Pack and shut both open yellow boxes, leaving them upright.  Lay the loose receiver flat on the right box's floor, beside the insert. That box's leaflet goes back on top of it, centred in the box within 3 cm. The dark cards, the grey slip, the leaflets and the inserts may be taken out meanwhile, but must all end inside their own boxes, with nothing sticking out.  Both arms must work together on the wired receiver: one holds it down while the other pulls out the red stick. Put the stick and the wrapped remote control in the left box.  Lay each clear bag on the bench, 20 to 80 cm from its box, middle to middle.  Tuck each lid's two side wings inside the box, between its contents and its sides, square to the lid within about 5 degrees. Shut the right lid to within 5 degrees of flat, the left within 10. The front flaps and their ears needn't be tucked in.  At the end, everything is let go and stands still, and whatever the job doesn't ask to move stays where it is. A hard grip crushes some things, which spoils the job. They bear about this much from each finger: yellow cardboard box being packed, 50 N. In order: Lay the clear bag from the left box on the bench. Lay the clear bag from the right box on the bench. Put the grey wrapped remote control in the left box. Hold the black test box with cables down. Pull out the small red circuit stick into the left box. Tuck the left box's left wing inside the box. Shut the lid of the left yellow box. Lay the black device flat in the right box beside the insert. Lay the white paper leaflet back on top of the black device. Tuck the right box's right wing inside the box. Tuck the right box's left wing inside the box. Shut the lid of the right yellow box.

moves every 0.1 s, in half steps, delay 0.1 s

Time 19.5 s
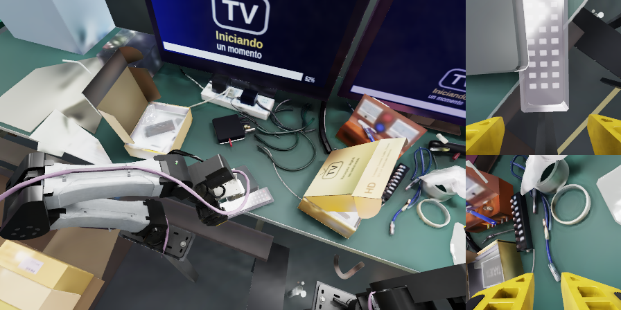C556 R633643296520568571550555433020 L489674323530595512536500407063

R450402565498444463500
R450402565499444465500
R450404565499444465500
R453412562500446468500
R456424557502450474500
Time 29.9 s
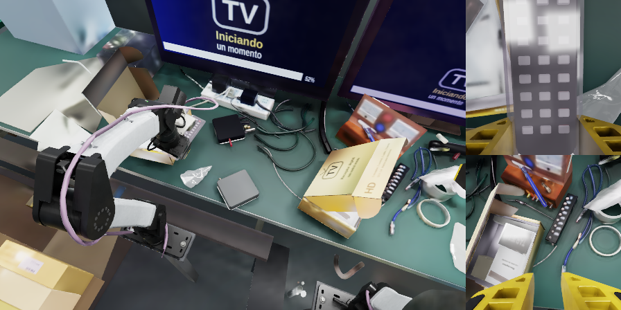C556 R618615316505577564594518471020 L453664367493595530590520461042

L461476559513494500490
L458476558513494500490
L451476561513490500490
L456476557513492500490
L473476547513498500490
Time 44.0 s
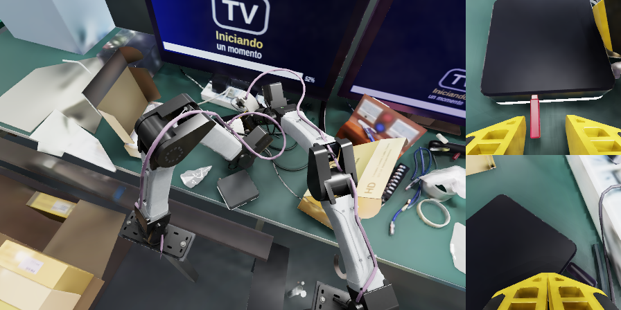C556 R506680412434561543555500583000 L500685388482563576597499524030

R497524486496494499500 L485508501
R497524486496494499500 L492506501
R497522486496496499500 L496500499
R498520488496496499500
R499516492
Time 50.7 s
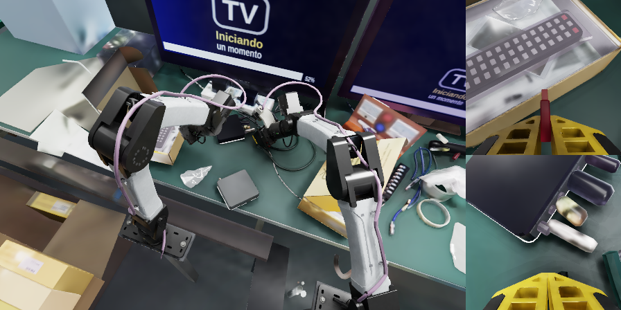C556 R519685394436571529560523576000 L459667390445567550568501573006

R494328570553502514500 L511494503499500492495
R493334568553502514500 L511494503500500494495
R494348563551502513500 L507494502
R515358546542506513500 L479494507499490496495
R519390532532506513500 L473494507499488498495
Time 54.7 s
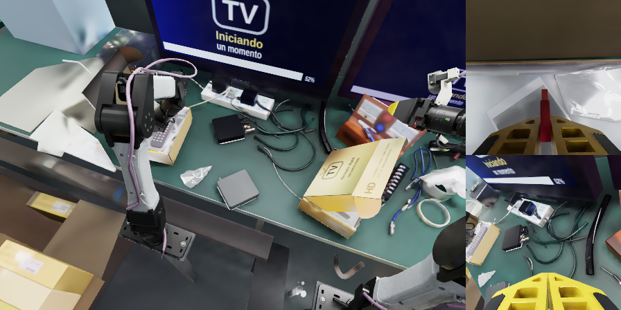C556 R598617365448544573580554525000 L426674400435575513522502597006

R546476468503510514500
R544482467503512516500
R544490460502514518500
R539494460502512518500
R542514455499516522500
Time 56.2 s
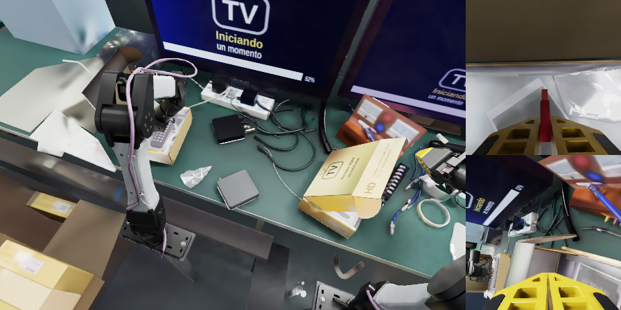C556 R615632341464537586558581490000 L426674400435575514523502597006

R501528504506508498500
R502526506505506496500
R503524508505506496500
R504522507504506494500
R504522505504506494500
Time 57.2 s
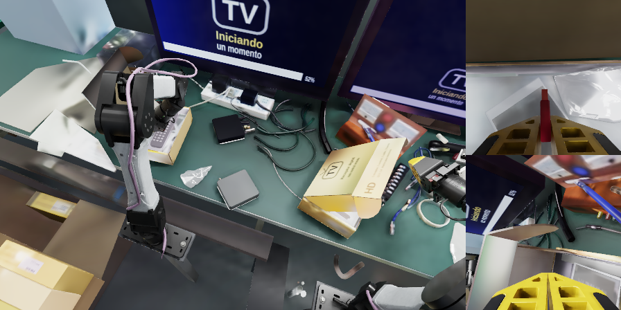C556 R614639340469535588553584486000 L426674400435575514523502597006

R500510506504500492500
R500510506502500493500
R497510505502498493500
R497508505503498495500
R499504504
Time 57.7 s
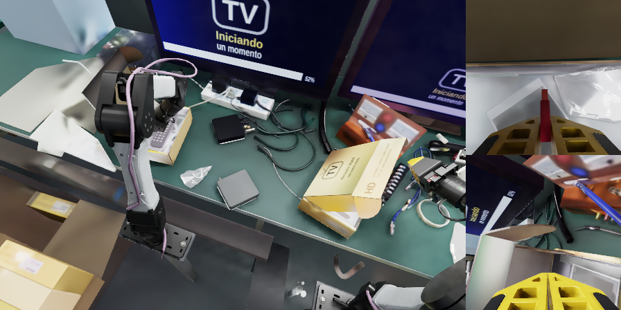C556 R614640340470535589554583486000 L426674400435575514523502597006

R501504502
hold
hold
R500504500
R500504500
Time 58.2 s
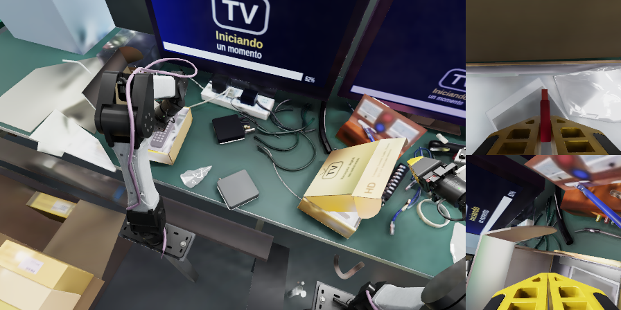C556 R614640340470534589556582488000 L426674400435575514523502597006

R500504500
R500504500
R500504500
R500504500
hold
hold
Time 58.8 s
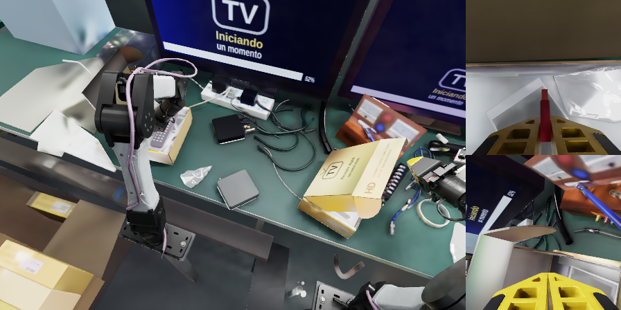C556 R614640340470534589556582488000 L426674400435575514523502597006

hold
hold
R494506515 L500500500500500500531
R489512531 L500500500500500500531
R487516542 L512476498500500500521
R492516547 L523452494
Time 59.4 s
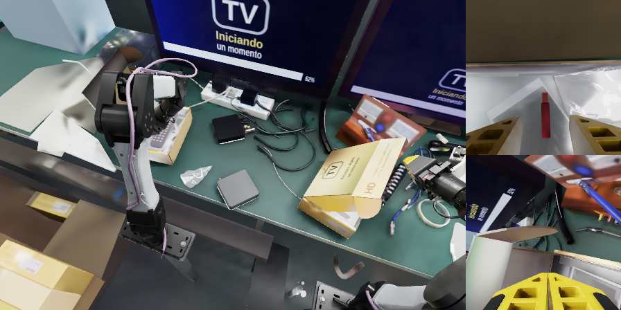C556 R612642343468534588556582488000 L426674400435575513523502597035

R503504541502506499500 L530432477502500506500
R510494537501508497500 L532422458503500509500
R513488527501508497500 L525432456503498509500
R515480525503506497500 L512436441508498516500
R517474526505506496500 L503444425509498522500
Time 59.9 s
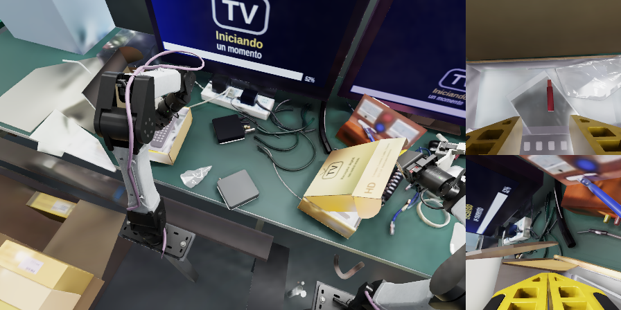C556 R610645349467536587555582487000 L431664397432572514524503597035

R518470528505504496500 L502448411511500528500
R517470532505504496500 L497444408513500534500
R516470535506504498500 L488442413517500539500
R513474527 L484452432513498534500
R513476519 L477458442513498534500
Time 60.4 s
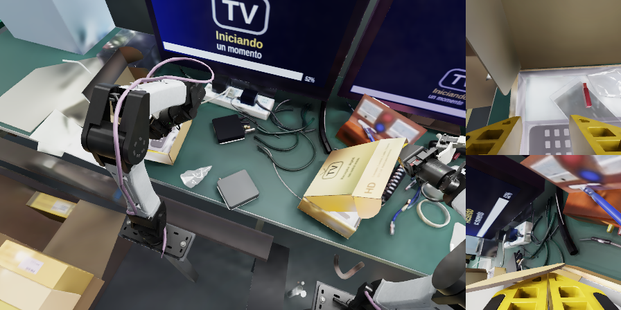C556 R611643353468536588555582487000 L431656382421558519525503597035

R513478515503504497500 L469460451515500533500
R513478513505504496500 L467468458513502532500
R512478511503504497500 L469468470513502527500
R509482510 L470474485512504523500
R509482510 L465480490511504522500
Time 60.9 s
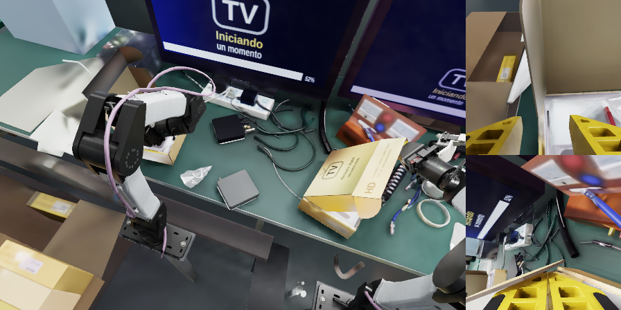C556 R612642354469536588555582486000 L426651375412541522526502597035

R508482487 L468486498509504516500
R508482466 L468490504508502510500
R507482445 L472494509506502506500
R503474432 L474498511504502505500
R487480416499486504500 L474500511
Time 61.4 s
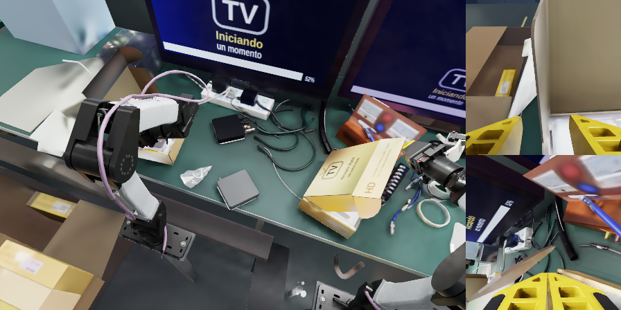C556 R614639351472535589556582485000 L421650376409534524526501596035

R472492404495474510500 L476500510
R458502404489464516500 L478500509
R448496414491462518500 L480498511
R440498427492464520500 L484496509
R444506445494474521500 L491496505
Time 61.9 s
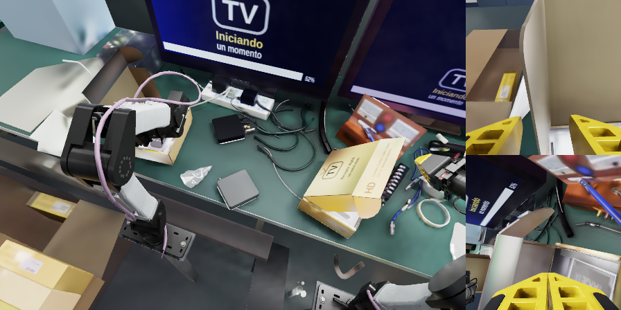C556 R615636338462539584557581488000 L416652378409533524526503596035

R448502452494478521500 L492496503
R456494458497482518500 L492498501
R464488461499484515500 L491498499
R465488463499486515500 L494498500
R466488467499488517500 L496498499505502496500
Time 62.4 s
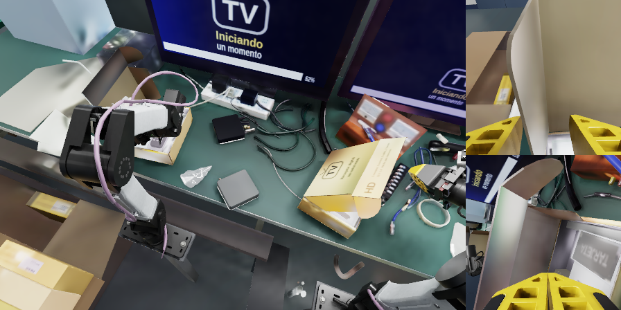C556 R609637331451541577555583491000 L414652379409532524527503596035

R469488470499490517500 L495498497505502496500
R473488471499490517500 L493500498505502496500
R474486473499492517500 L495500497505502496500
R477486476499494517500 L497502499505502496500
R479488482501496515500 L499500498505502496500
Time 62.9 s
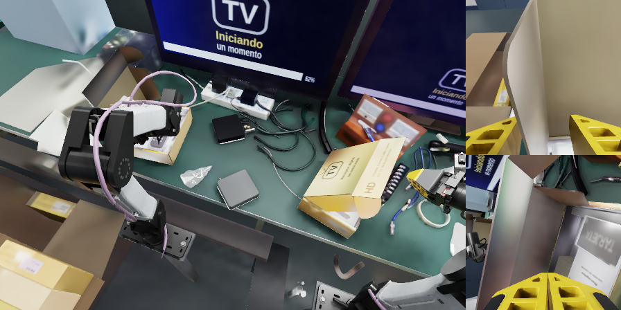C556 R606637328444541572553584493000 L413651379408532525527504596035

R483488487501500515500 L499502498505502496500
R488488489500500513500 L499502496505502496500
R488488489500502513500 L499502496505500496500
R488488489500502513500 L501500497505500496500
R489490491500502513500 L502500499504500494500
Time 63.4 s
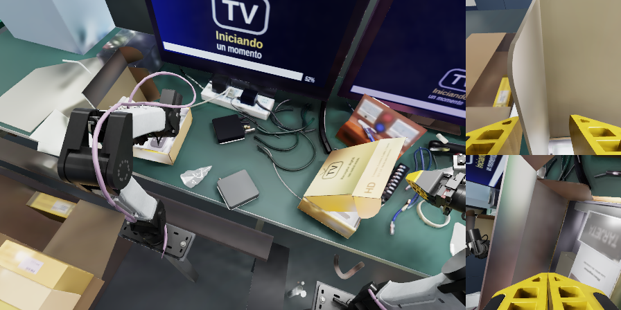C556 R605636327443541571553585494000 L413651379408531525527503596035

R490492495501502510500
R492494496501500508500
R495498497
hold
hold
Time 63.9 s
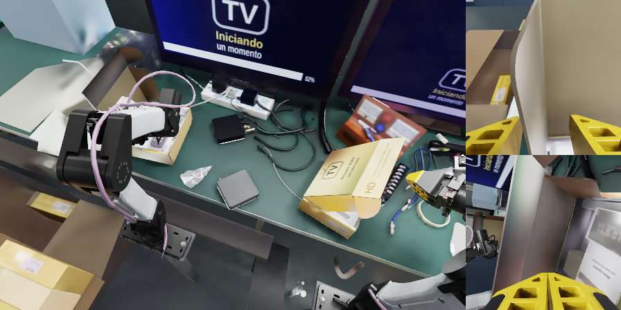C556 R604635326441537572548587494000 L413651379409533526528501596035

R500504500
R500504500
R500504500
R500504500
R500504500
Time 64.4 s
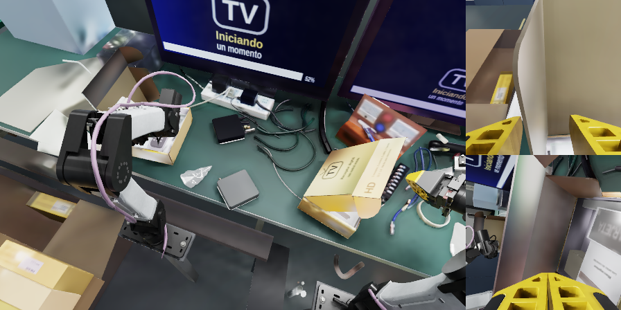C556 R604635326441537572548587494000 L413652379409533526527501596035

R500504500
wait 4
L501500502500502500470
L499500504500502500470
L499500504500500500487
hold
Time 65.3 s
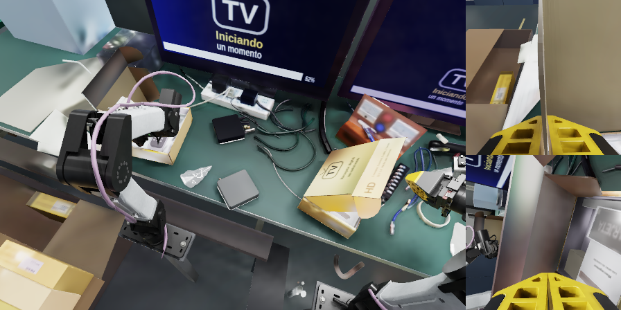C556 R604635326441537572548588494000 L413652379409533526527500596002

hold
hold
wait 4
L501500502498500501534
L501500502498500501534
L500500500500502500517
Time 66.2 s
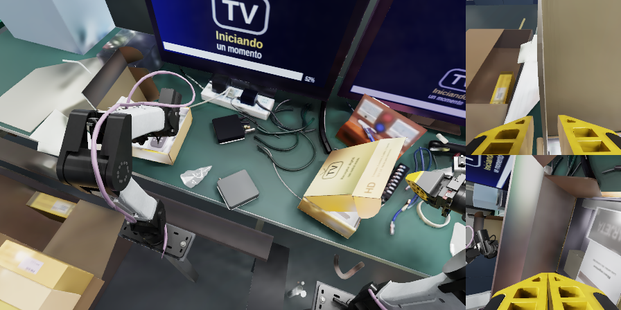C556 R604635326441537572548588494000 L413652379409533526527501596027

hold
hold
hold
hold
hold
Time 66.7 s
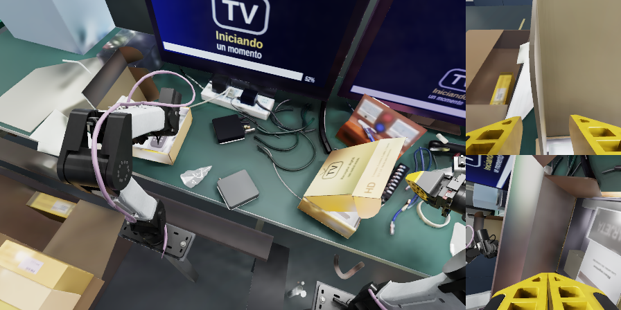C556 R604635326441537572548588494000 L413652379409533526528501596035

L513496494
L527492491
L536488488
L541484491
L538484487
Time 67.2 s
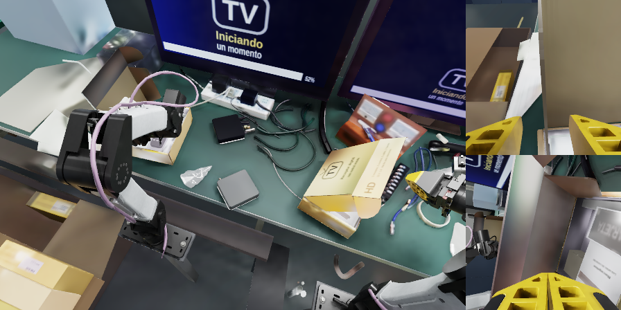C556 R604635326441537572548588494000 L416651378410534527529500596035

L536488482497496505500
L540486489496496508500
L544482498499498511500
L546482517501500515500
L542480530501502516500
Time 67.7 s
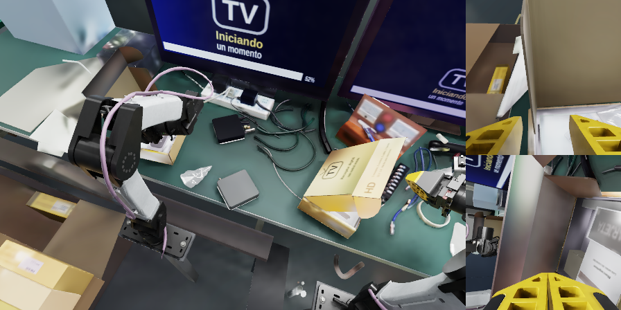C556 R604635326441537572548588494000 L426649379411535528529498596035

L537482549504504518500
L533482561504506520500
L526484573504508520500
L521488584502508520500
L519490589502510520500
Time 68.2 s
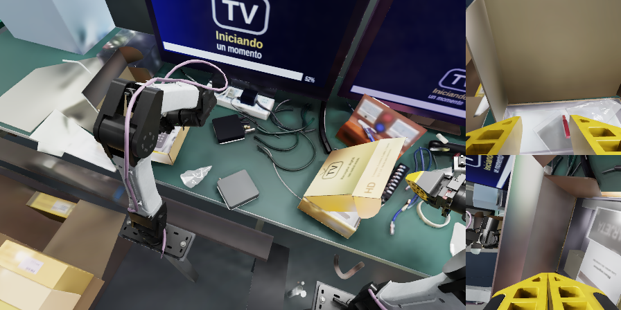C556 R604635326441537572548588494000 L433649390410530531531496595035

L517494596502512518500
L509496596502510518500
L504496602502510518500
L506494580501506516500
L506496582503506516500
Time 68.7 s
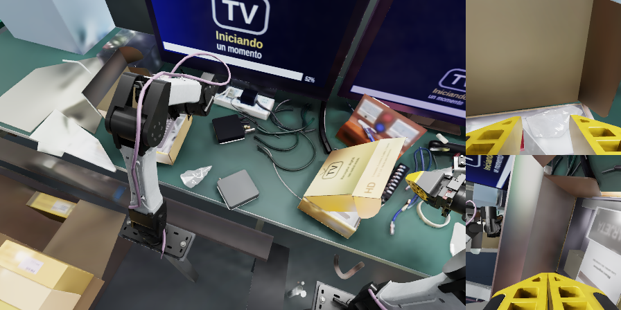C556 R604635326441537572548588494000 L435650406411525537538497592035

L506496589504506518500
L501498592506506517500
L500498576504504513500
L489494561506502511500
L480492549505500509500
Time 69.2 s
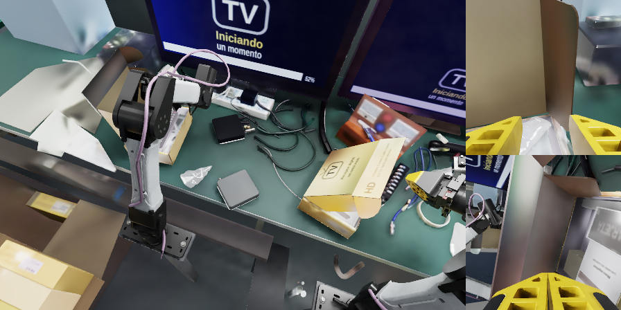C556 R604635326441537572548588494000 L435651420412520542543499590035

L481496538504500507500
L478506528
L482514521
L482520516
L487524513
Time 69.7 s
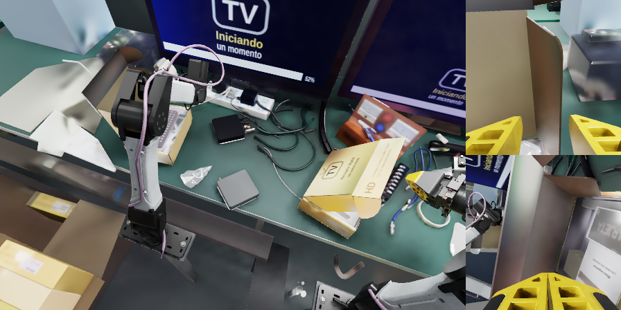C556 R604635326441537572548588494000 L431648425411516542542497591035

L491524511
L491524511
L487526513
L485526513
L487526513
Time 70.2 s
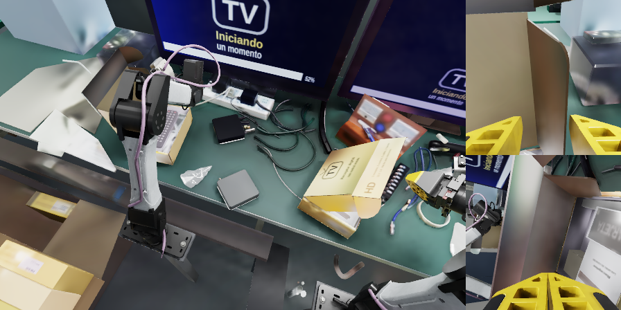C556 R604635326441537572548588494000 L427649426411515542542498591035

L495526510
L501524508
L503524508
L503524508
L503524508
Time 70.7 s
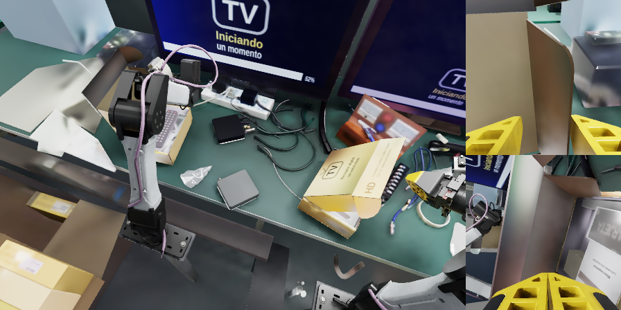C556 R604635326441537572548588494000 L426649427411515542543498590035

L502522506
L501512504
hold
hold
hold
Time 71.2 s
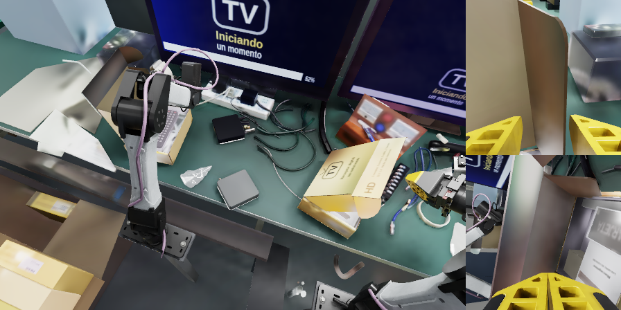C556 R604635326441537572548588494000 L426652428411516543543499590035

hold
L500498494
L498498488
L498498482
L498492482
L498484482
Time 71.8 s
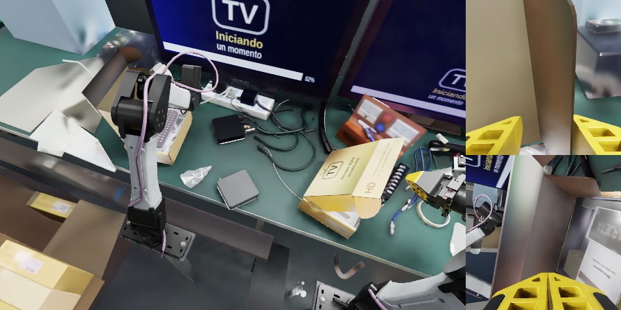C556 R604635326441537572548588494000 L426655426411517543543502590035

L498474482508500497500
L500468487509500497500
L500462494511500496500
L501464497512500498500
L501468497509498497500
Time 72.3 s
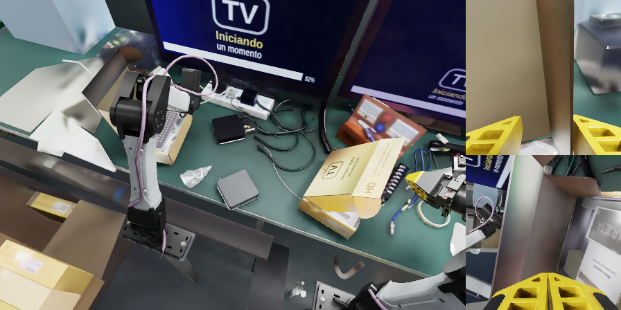C556 R604635326441537572548588494000 L426656424411517542544503590035

L501470497509498497500
L501470497508500497500
L502470499508500499500
L503478501506500500500
L503490501
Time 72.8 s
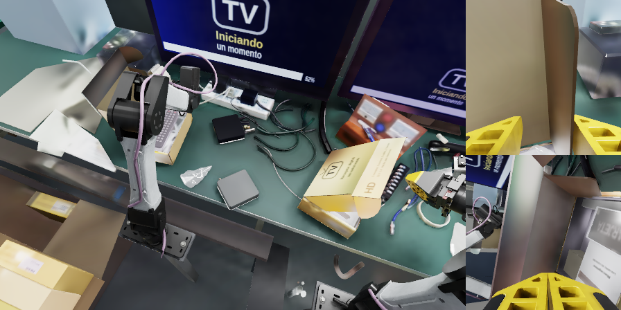C556 R604635326441537572548588494000 L425653423411517543543500590035

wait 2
L505500509
L508500516
L528496508
L544500492
L551490468493502498500
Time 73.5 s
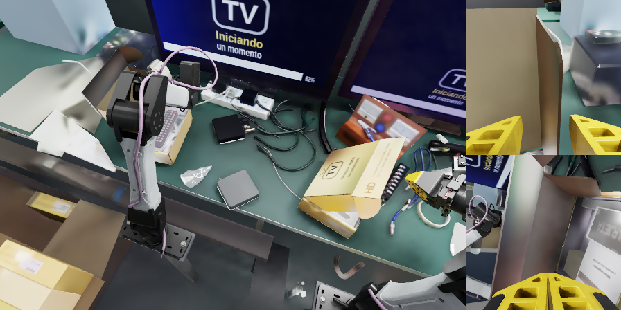C556 R604635326441537572548588494000 L427649425411516544543496590035

L548472453490504495500
L515426442492510488500
L487386441494514481500
L463374447492522475500
L448392452485526473500
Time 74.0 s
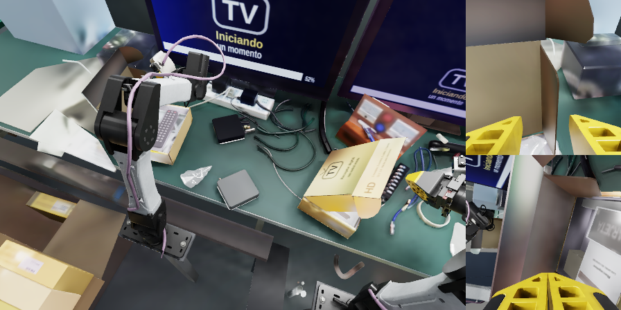C556 R604635326441537572548588494000 L434634417416522550550491586035

L437422464477530474500
L441440475473534475500
L450456483473536477500
L457464485475536477500
L462474487478536478500
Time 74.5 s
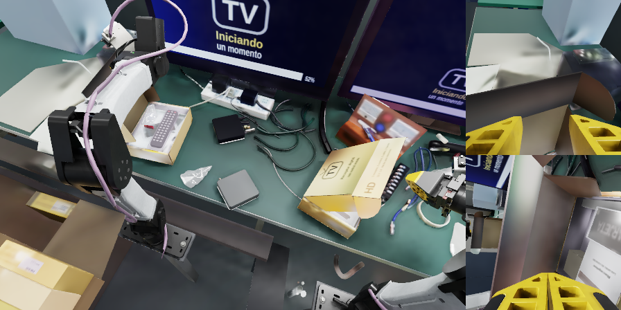C556 R604635326441537572548588494000 L419612409428536559557483580035

L463480489480536479500
L463488489483536480500
L463490489487536479500
L460494488490536476500
L456496487492538475500
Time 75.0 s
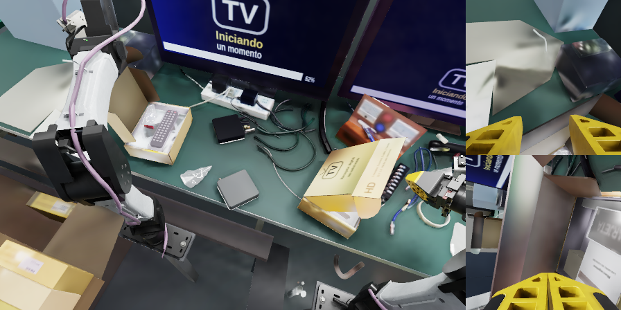C556 R604635326441537572548588494000 L406606405442549565565480573035

L455506485496540474500
L456514487498542473500
L461530492500542475500
L465536497502542474500
L466552501502542474500
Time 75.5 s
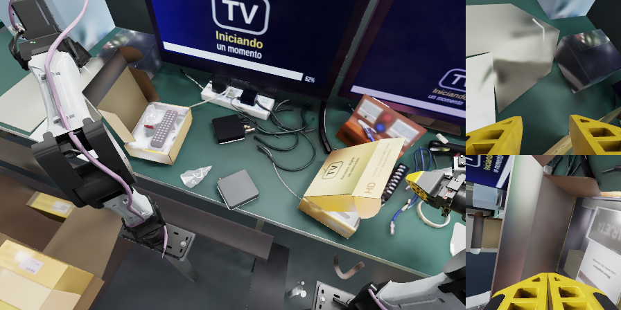C556 R604635326441537572548588494000 L390606398458557571570470565035

L465566501504542473500
L481556506504534480500
L486560503504534480500
L482560502506534481500
L478570497510532480500
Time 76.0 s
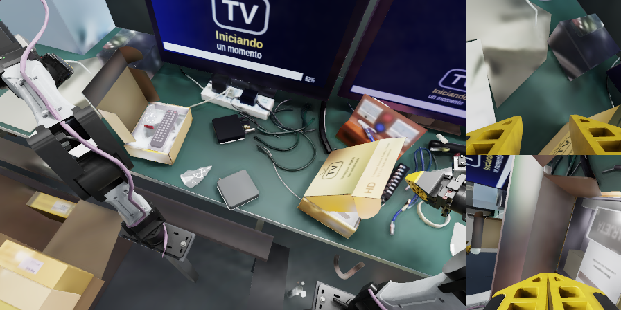C556 R604635326441537572548588494000 L382614394477560577574459554035

L473580490510530478500
L488580489510532480500
L495574491513532481500
L512578485515532480500
L525582479516532480500
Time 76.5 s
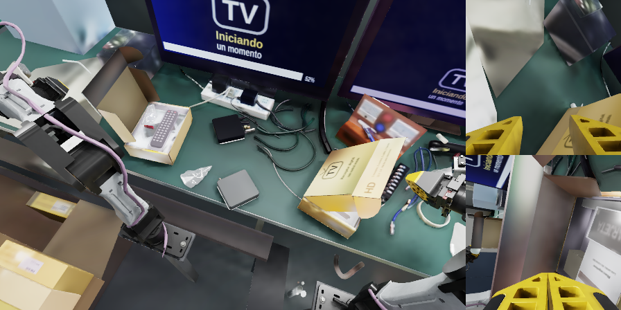C556 R604635326441537572548588494000 L376628389494560580573448544035

L525562487516528484500
L537552490516526484500
L546548491516526486500
L561554486516524484500
L566548482516522484500
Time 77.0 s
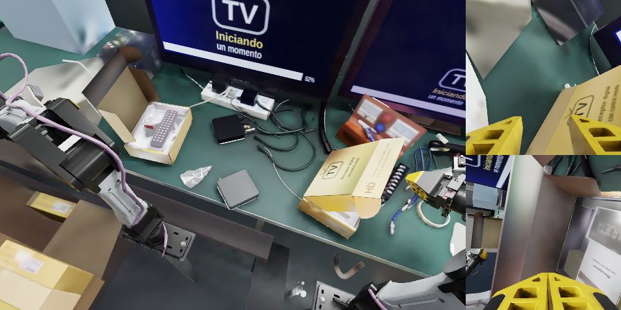C556 R604635326441537572548588494000 L382641384510556582571438533035

L559534506515518489500
L548522530517514494500
L539514548516510499500
L539514554514508497500
L551492534507502502500
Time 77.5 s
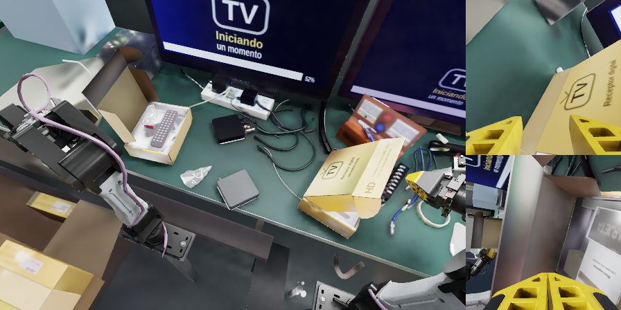C556 R604635326441537572548588494000 L392650385519552583569433526035

L562476509503494508500
L561470494499492509500
L568474490497490509500
L570494487492490507500
L571512485489490504500
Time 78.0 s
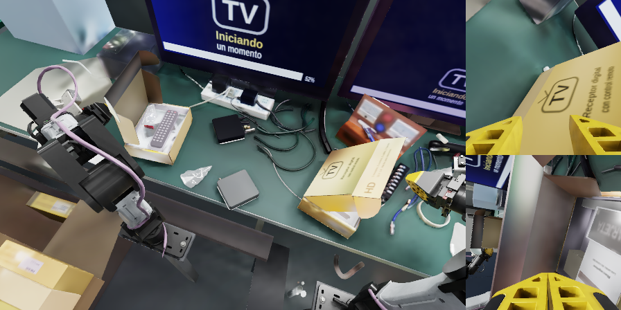C556 R604635326441537572548588494000 L404645387513553584574439527035

L570522483489488504500
L570532481489486504500
L566538482489486504500
L559542487489486506500
L554544491492484507500
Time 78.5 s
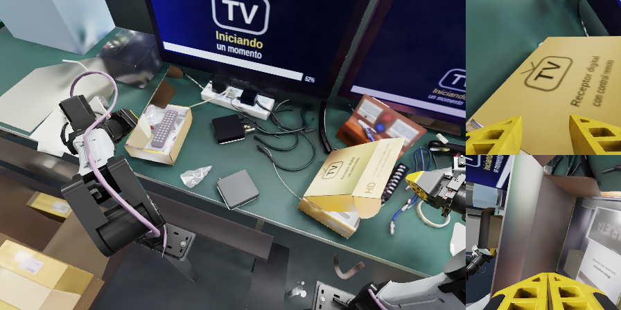C556 R604635326441537572548588494000 L421649382506560580577446535035

L548546492494486506500
L539548498495484510500
L527546499496482512500
L521548499495482510500
L512542498494482508500
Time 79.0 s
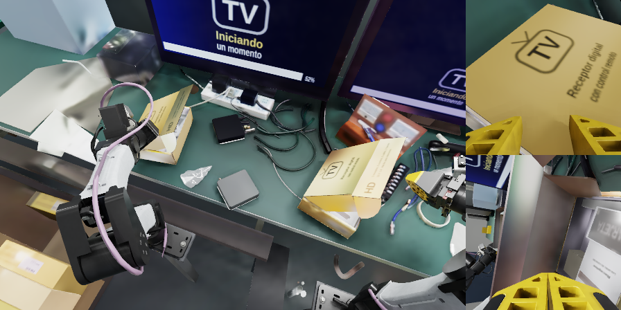C556 R604635326441537572548588494000 L433659380499565576579454541035

L504538501496482508500
L500534500496484508500
L498534501496488506500
L498532501495490504500
L497532499495490504500
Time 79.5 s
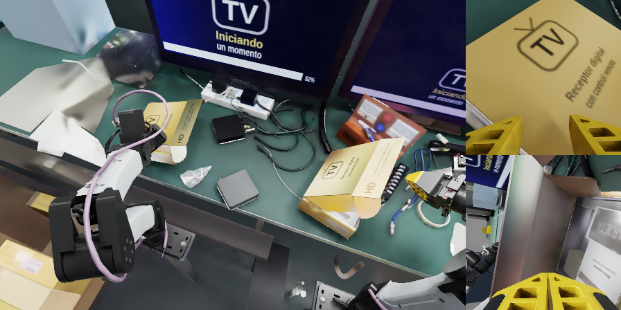C556 R604635326441537572548588494000 L435664380491567574579460546035

L501532497495492504500
L501532497495492504500
L501530497496494501500
L501526497
L499520496
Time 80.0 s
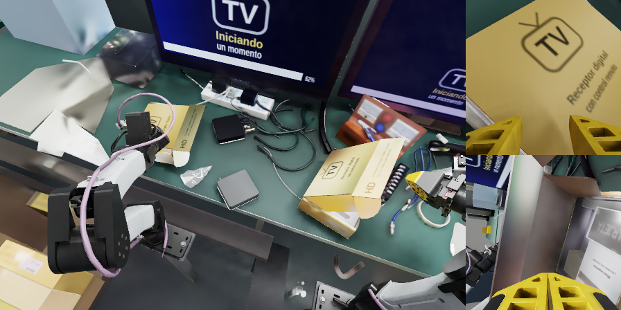C556 R604635326441537572548588494000 L436667380486567573578462550035

L499518496
L501518496
L501516497
L501516497
L499514496
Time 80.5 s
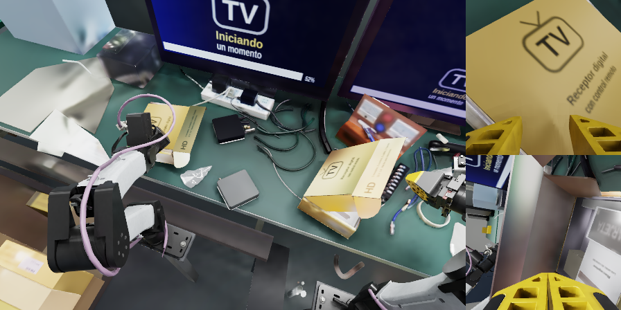C556 R604635326441537572548588494000 L436668380486567573578462550035

L499510496
L499506498
hold
hold
hold
L512462485494502500514
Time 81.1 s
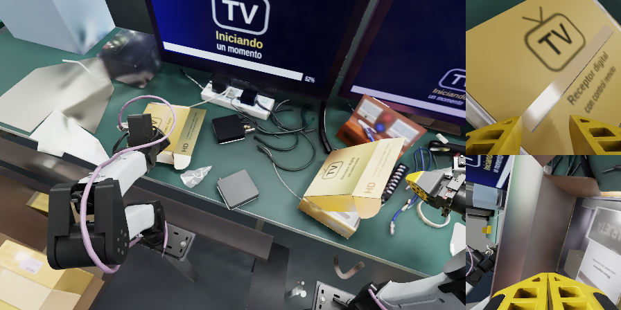C556 R604635326441537572548588494000 L436669380486568572578462551035

L522420472489502499514
L548422467476506497508
L568446471465508497500
L556496467459504497500
L555520456453502497500
